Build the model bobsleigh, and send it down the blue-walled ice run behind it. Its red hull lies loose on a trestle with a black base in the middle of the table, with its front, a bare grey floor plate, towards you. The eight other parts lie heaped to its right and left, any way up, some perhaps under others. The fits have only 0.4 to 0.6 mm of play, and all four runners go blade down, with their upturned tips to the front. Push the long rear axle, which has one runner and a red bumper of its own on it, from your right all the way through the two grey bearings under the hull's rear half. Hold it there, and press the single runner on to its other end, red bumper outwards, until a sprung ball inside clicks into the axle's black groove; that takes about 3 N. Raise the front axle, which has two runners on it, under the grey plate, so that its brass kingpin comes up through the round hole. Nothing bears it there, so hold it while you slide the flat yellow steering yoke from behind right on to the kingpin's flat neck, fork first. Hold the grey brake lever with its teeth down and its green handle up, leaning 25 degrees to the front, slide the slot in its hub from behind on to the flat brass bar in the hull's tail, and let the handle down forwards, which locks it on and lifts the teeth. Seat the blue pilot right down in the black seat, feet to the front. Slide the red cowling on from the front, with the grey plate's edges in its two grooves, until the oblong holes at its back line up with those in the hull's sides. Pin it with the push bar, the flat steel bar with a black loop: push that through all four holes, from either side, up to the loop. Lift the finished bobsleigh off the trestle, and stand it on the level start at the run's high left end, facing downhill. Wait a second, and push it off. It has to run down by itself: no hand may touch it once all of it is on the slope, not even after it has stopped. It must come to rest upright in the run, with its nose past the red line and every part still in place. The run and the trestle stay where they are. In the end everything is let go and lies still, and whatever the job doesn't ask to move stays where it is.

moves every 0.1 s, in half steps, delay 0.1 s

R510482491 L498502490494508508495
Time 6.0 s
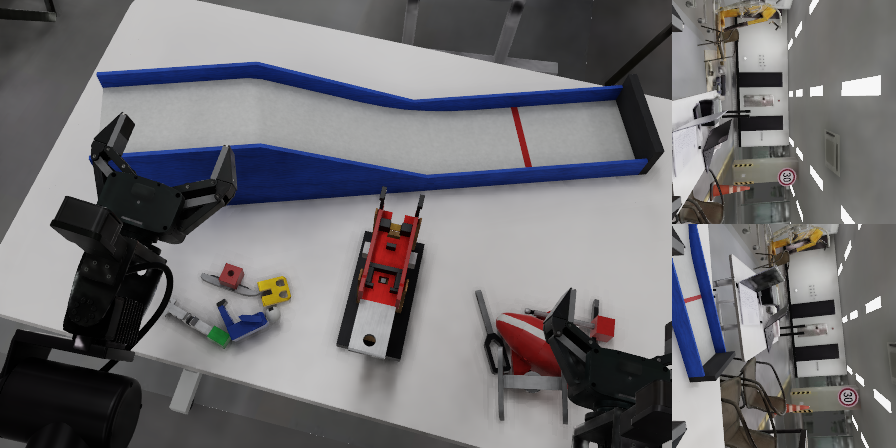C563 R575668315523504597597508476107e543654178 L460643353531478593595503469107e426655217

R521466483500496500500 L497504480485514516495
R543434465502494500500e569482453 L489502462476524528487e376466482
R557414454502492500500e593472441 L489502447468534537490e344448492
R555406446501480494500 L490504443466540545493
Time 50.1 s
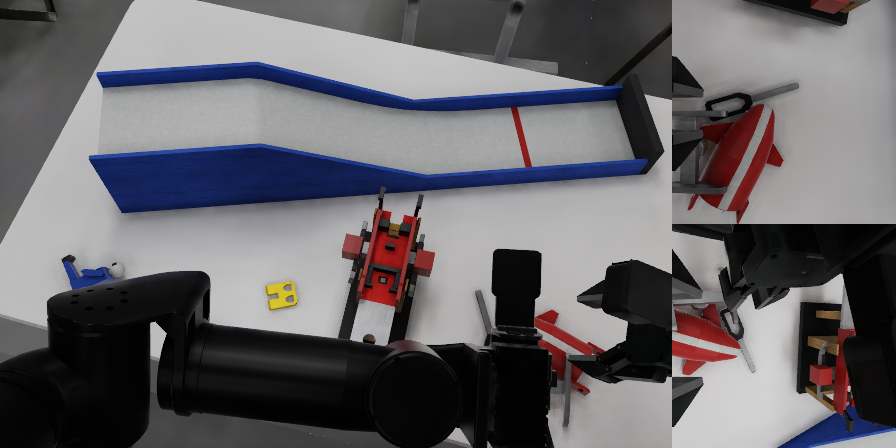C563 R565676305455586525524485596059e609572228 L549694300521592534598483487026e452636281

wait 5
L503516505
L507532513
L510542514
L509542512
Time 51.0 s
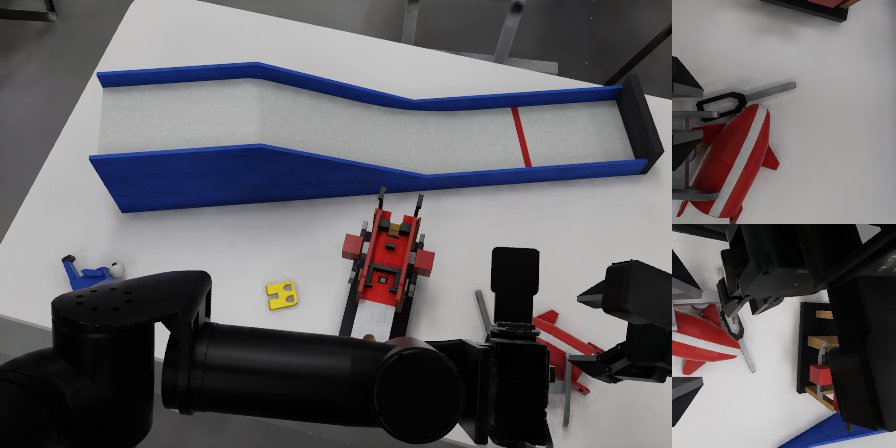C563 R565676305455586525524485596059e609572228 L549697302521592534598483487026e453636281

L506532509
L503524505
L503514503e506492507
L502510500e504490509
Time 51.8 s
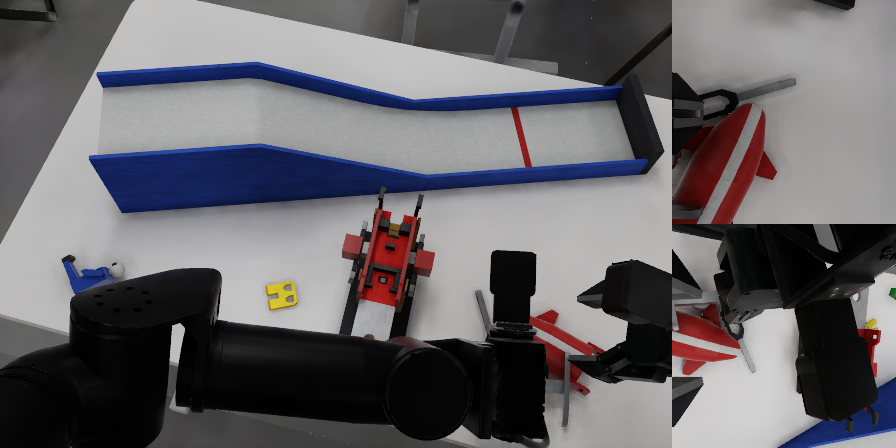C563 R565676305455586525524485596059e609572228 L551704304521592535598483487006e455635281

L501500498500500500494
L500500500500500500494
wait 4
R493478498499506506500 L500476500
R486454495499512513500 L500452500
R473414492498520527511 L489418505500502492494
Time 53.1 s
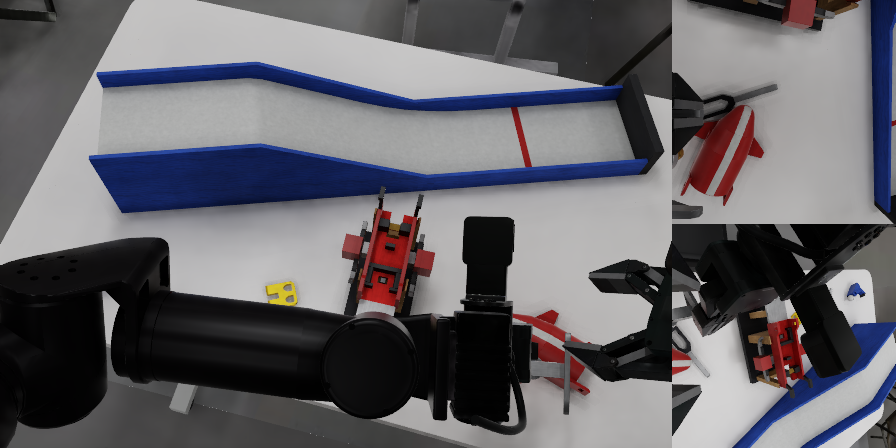C563 R556652302437570534547500588069e614569213 L543682305533588534594470485006e439632287

R445398484498536552509 L420384511500508459494
R446418480497536554511 L421382515503510452494
R444428480497536554506 L421382515504510448494
R443450479495538555506 L420388517502512440494
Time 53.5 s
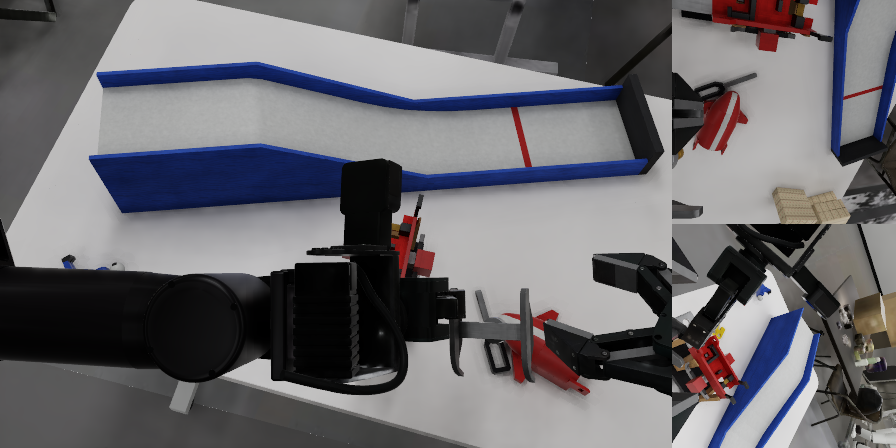C563 R544630299426541554566527570082e617574197 L526656309566569531575438478006e404622284

R443466477495536557500 L422390519503512434494
R442490473493536557512 L431412523503510434494
R444504472491536558511 L445430519503512434494
R439532469489534558508 L461456518503514436494
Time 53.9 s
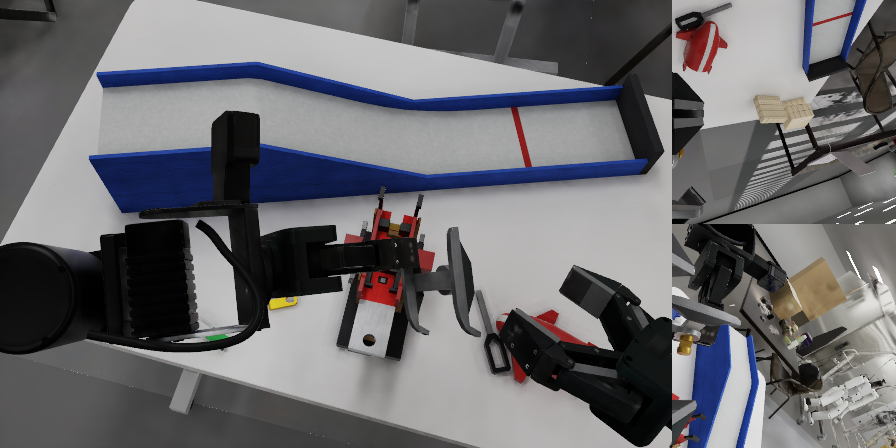C563 R534623296433512574566555551093e617584197 L514635311594526523532410471006e382611275

R439556469489534558500 L473472523501512436494
R435584468487534557500 L498504519501512434494
R434600473487534559500 L519528518501512434494e565608497
R445570495490518535500 L533550511497512443494e586616498
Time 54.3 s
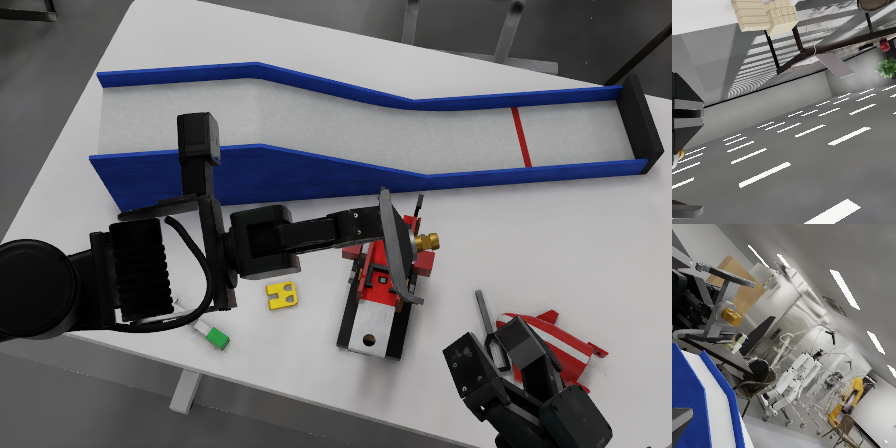C563 R525632293451493587553577535095e613597214 L512631315597483514488406467006e383615272

R461534518493506512500 L537552516497508451494
R485498532 L530544513498506467494
R487498524e492512502 L525532509499504478494
R493500512e498510492 L512512507501500487494
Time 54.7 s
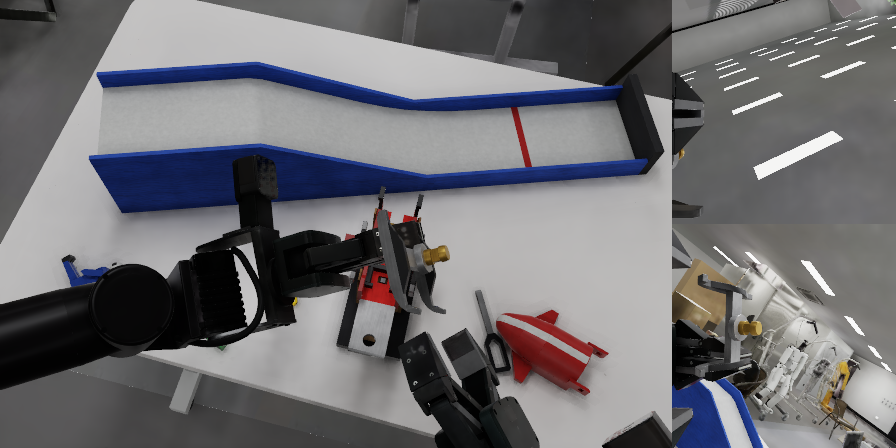C563 R517638296457492590546584530095e604612224 L518640317587452508456415470006e399633272

R501500506 L507504502
hold
hold
hold
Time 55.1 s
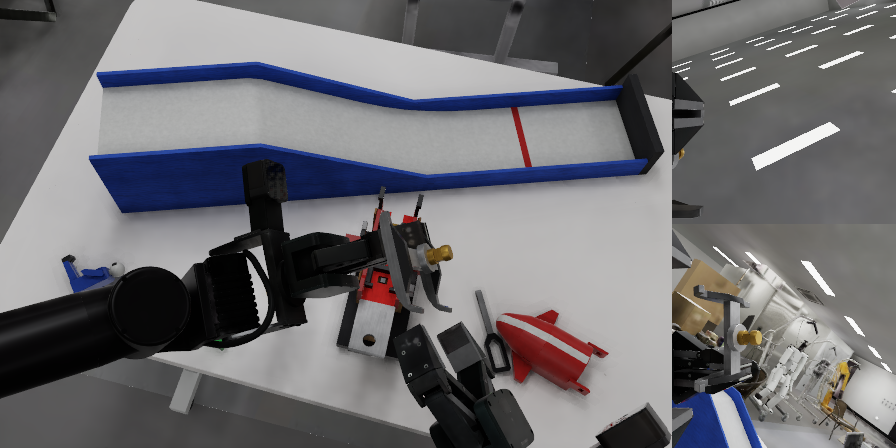C563 R517638297457492590546584530095e604613224 L519641317587451508455416470006e402635273

hold
R491498523
R482496543
R477488542502498501500
R483490533
R489494521
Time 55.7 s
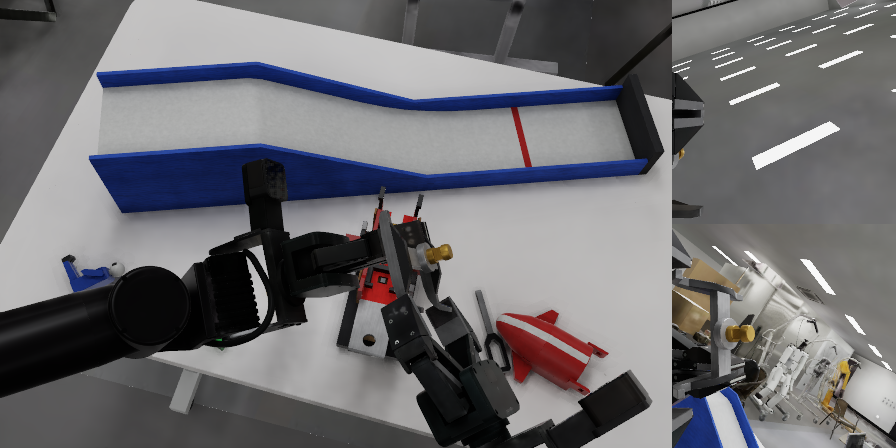C563 R515637304457492590546584529095e602613228 L519641317586450508455416470006e402635273

R493494512
R497498505502500500460
R498498500502500500460
R498498500500500500460
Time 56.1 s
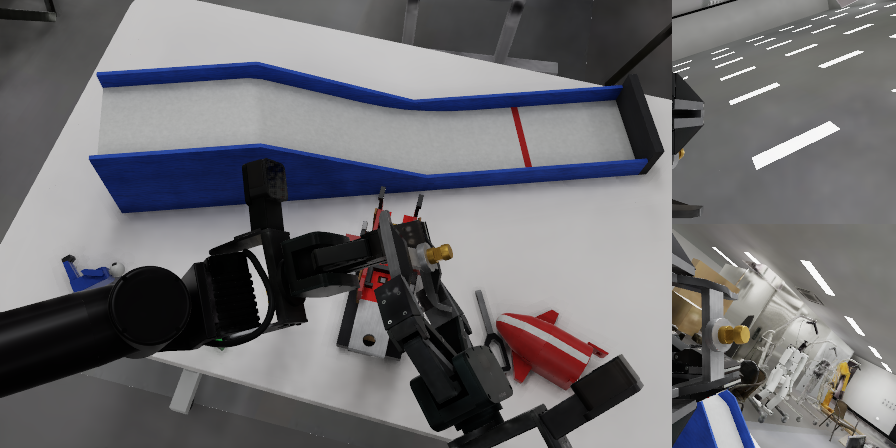C563 R514637306457491590546584530083e601613229 L519641317586450508455416470006e402635273

R498502500500500500460
R498502500500500500460
R500500500500500500460
hold
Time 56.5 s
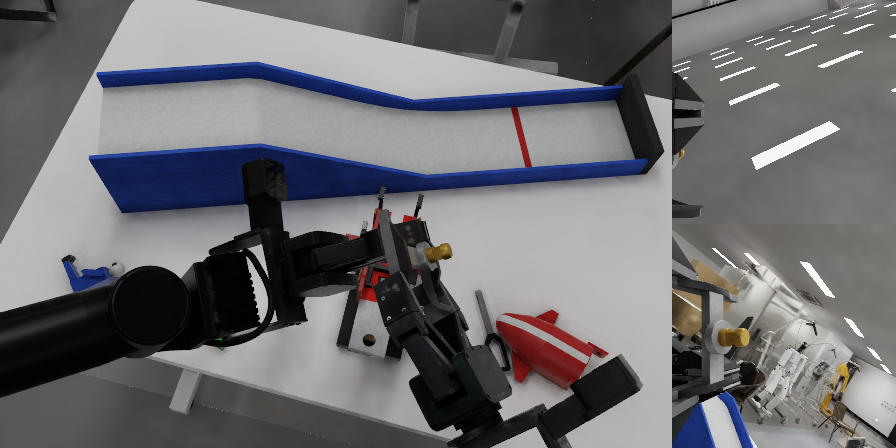C563 R513637306457491590546584530080e601613230 L519641317586450508455416470006e402635273

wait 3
L500500498500500500514
L500500498500500500513
L500500498500500500511
hold
hold
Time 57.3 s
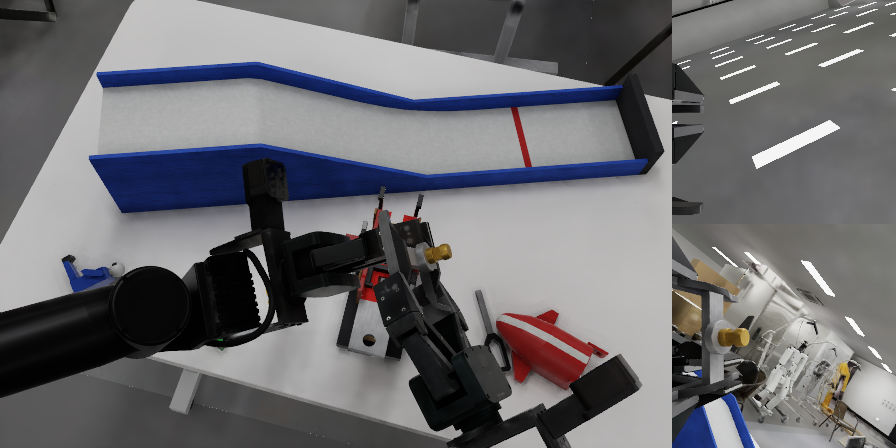C563 R513637306457492590546584530080e601613230 L519640317586450508454416470017e402635273

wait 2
R500500500 L485510499
L473518498
L450534498503502503500
L435544493505502503500
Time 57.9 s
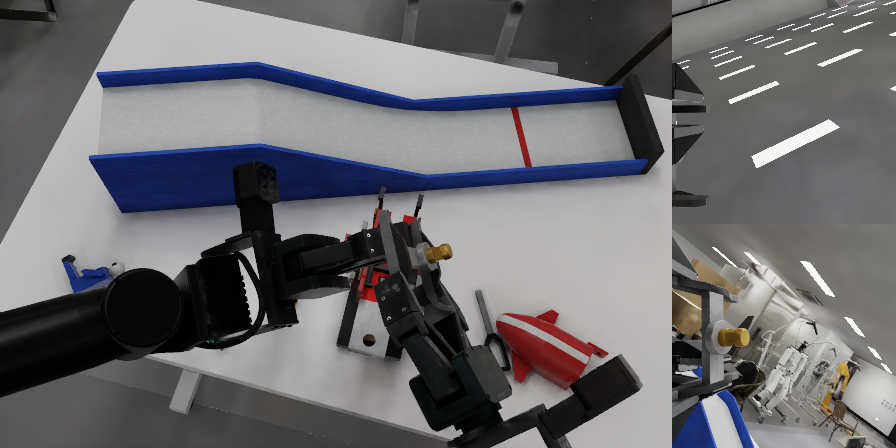C563 R513637306457491590546584530080e601613230 L515642317586450507454417469018e400634272

R491494480499502496490 L450544498530504513500
R484488461498504492490 L477538499553508522500
R476532450492512475490 L486524511561508524506
R476578450490522457490e466556496 L486524511563508524506
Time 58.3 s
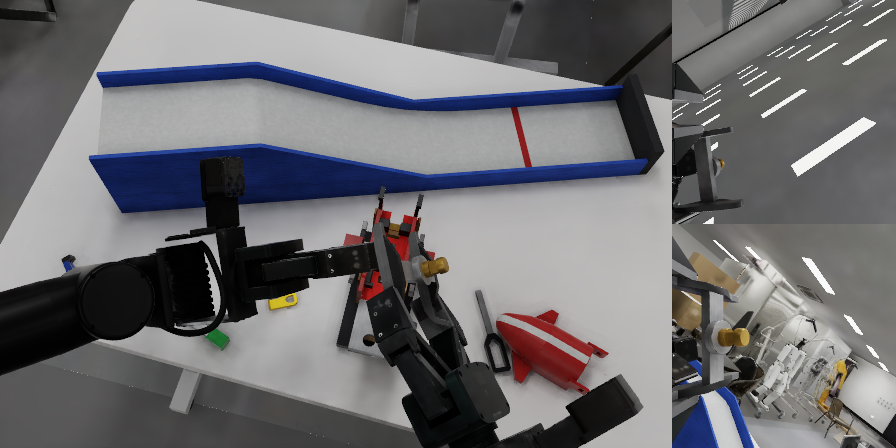C563 R512636301460494591552581528080e599615230 L507650315591460491461423450019e397631273

R475616457487526447490e457574485 L485526508563508524507
R481626465485528446490 L486526510561508524505
R481622472487528447490 L486526510561510522500
R481620474490526449490 L486526510563510522500e498488509
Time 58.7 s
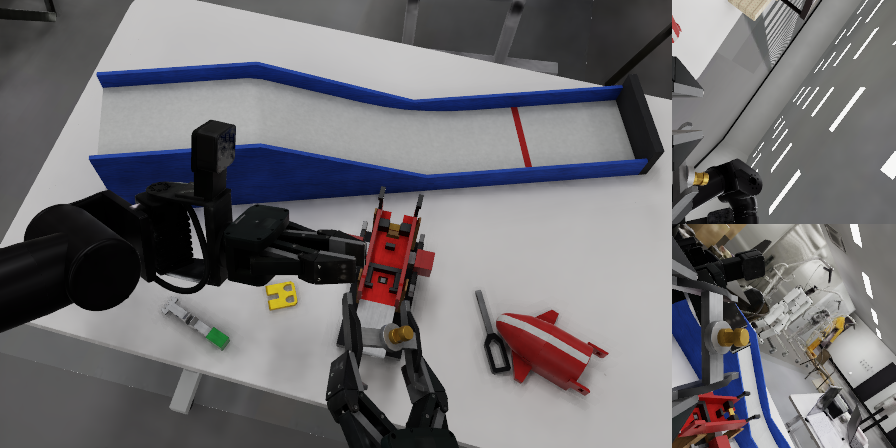C563 R508657293479514597582557510080e591627228 L504656316595485472468447421026e396626278

R482622477488526451490 L485528508564516518500e504492509
R485622481488526451490e430570463 L484524512563518514500
R486620485488524451490e423570455 L486528511561522512505
R492626483487528454490 L486528510561526512505
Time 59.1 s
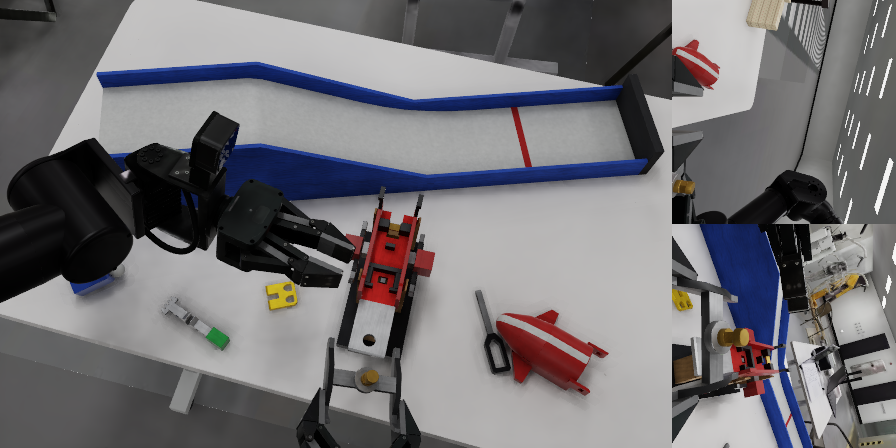C563 R505682289504524597597524491080e578640225 L501663318591513460463483409028e397624280

R499608513492520465490 L486530510561526512508
R507594539495512479490 L486528511560526510506
R517556547497508488490e462522472 L486530510560526510508
R513524536499504494490e482518467 L486530510560526510505
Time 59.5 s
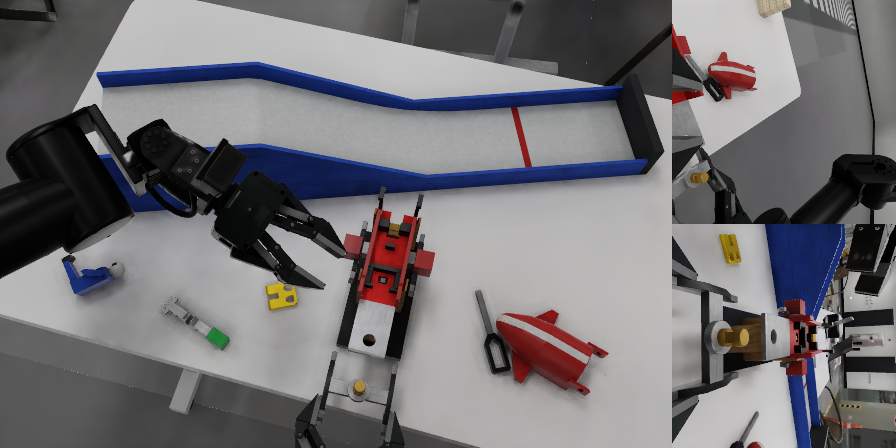C563 R505702292520526594598501479080e564648221 L497669319580540456445519419036e400622284

R514510525 L484528510560530508500
R514506523 L484528510558534509500
R509502522 L486528511551538508500
R506500523e494506485 L486528511547544507500e544506520
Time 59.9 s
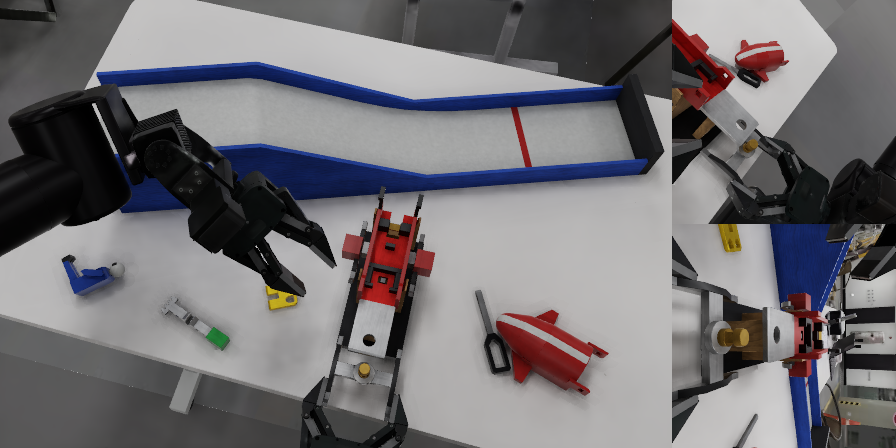C563 R507704297522527594597500478080e562650218 L493676321566564461427544448040e403620287

R506498523e493508481 L486530511547548507507e553506522
R510504518 L487526515545548506507
R511504522 L488524517545548506510
R508502527 L488524517545548506506
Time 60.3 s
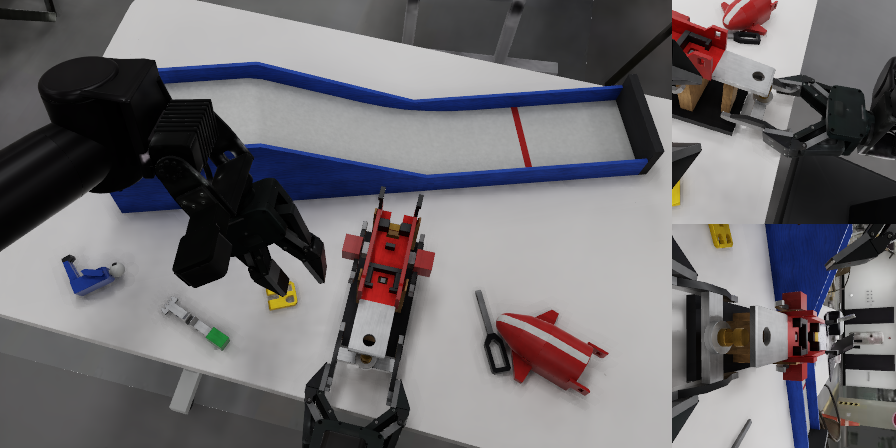C563 R508704302522527594597500478080e561650217 L489684322546582466413549500048e413620292

R505498519 L489522513542550504505
R502498508e495506487 L489522513542550504500
Re496506482 L491522513539554507500
R503502497 L494520510533558509500
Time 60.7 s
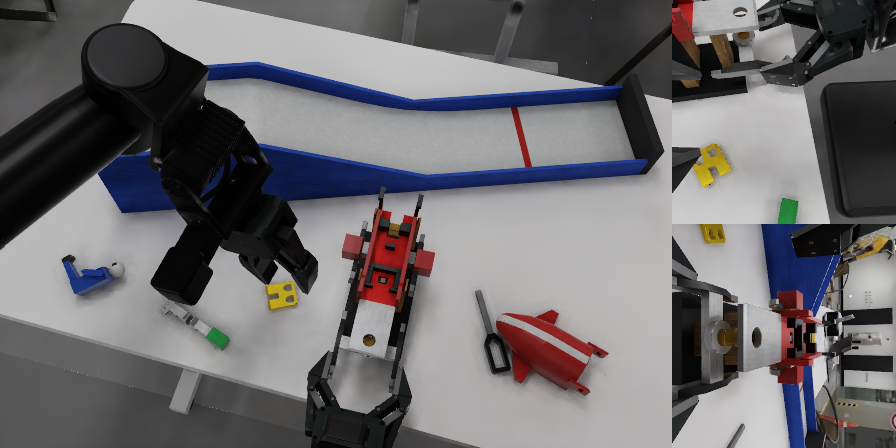C563 R508704305522526594597500478080e560651217 L484691325530593478419536546052e419618295

L498518509528560512500e528470524
L496516509526562512500e519458526
L486522510527566518500
L483526506525564519500
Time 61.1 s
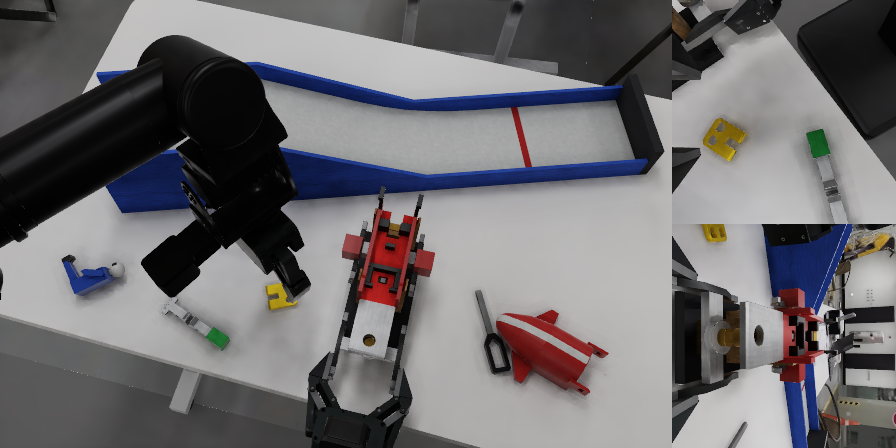C563 R508704305522526594597500477080e560651215 L482696327515598486441521578052e423614298

Re496506484 L490522502522554513500
Re496506484 L490518500517546512500e504460516
R501504498 L490514500513534509500e504462516
L489508505510524508500
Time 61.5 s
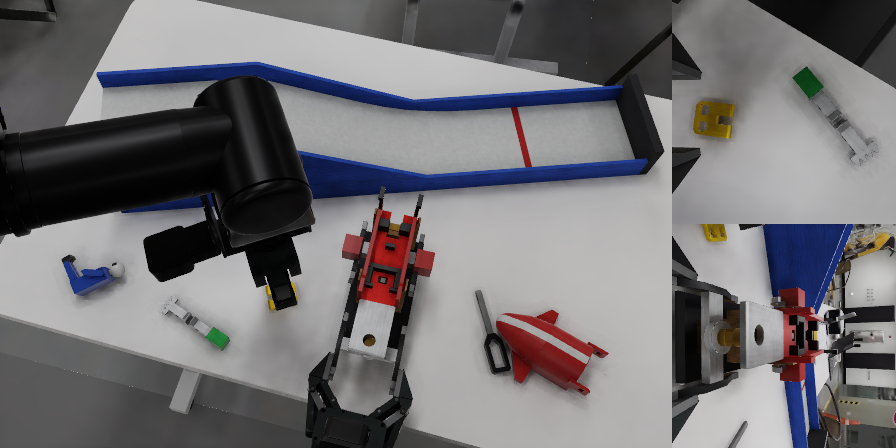C563 R508704304522527594597500477080e560651214 L480700327503600497471504596052e424608301

L494504501505512505500
hold
hold
hold
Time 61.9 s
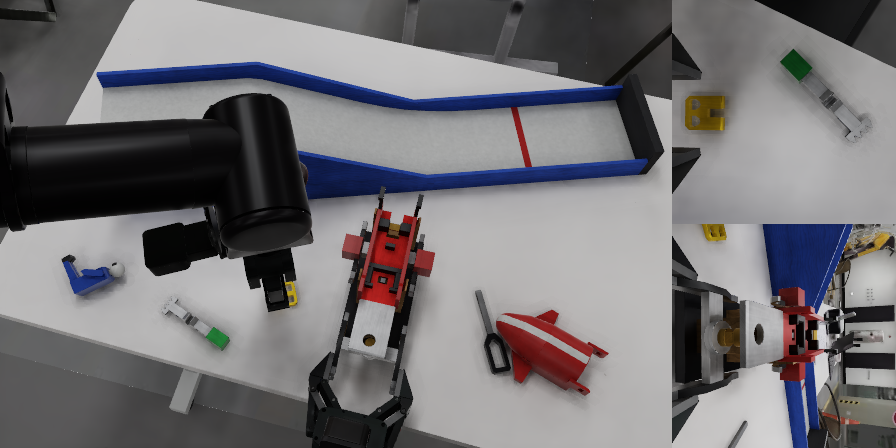C563 R508704305522526594597500477080e560652214 L479701328500600500478500598052e425606302

hold
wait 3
L500518500
L500536500
L497546497
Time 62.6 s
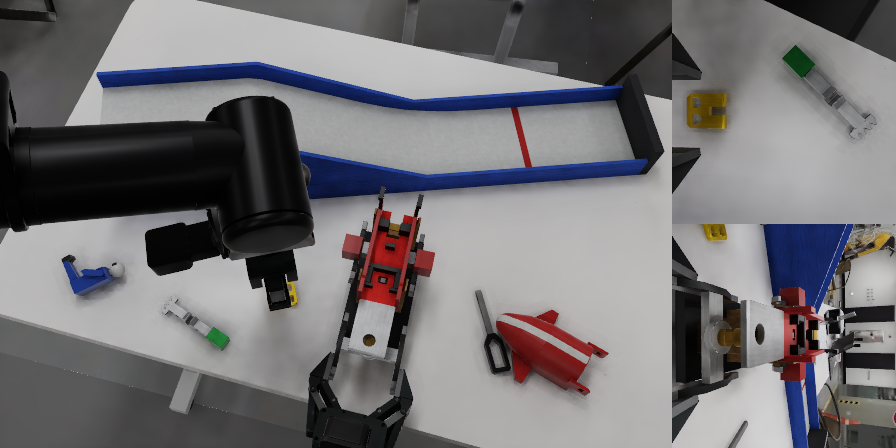C563 R509704305522527594597500477080e560652214 L480703328500600501479499598052e425606302

L497546495
L497536497
L497528497
L498516499e505496503
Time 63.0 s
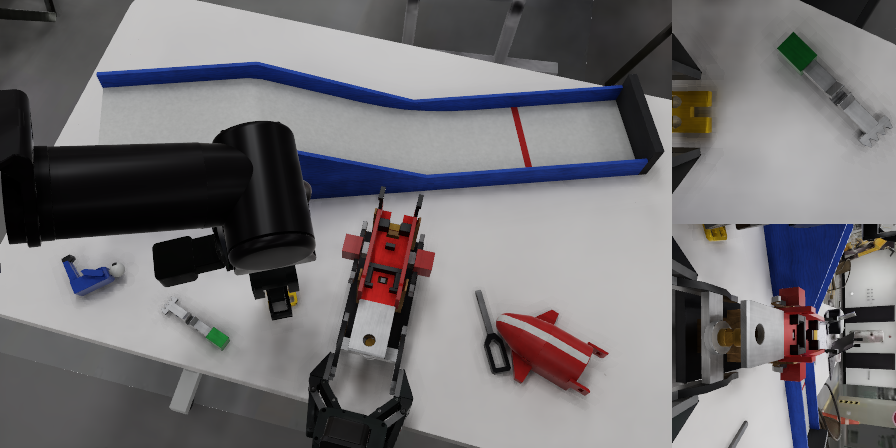C563 R508704305522527594597500477080e560652214 L480711328500600501479499598052e427609301

L497512497e505494503
L497504505502498500460
L499502502500498500460
L500500500500500500460
